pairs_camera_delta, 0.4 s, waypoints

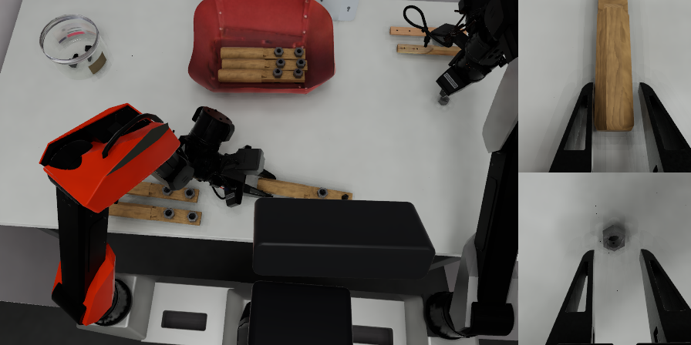R 409 -174 876, -1 28 96, 85 -50 15, 31. L 17 29 828, 85 31 43, -16 92 -35, 32. Camera 800, 1 -35 -94

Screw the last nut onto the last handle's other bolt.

R: position x=-2 y=+11 z=+33 rotation rx=-4.5 ry=-1.0 rz=-1.5 grip=-1 | L: position x=-1 y=+2 z=+1 rotation rx=-0.4 ry=-0.3 rz=+0.2 grip=-1
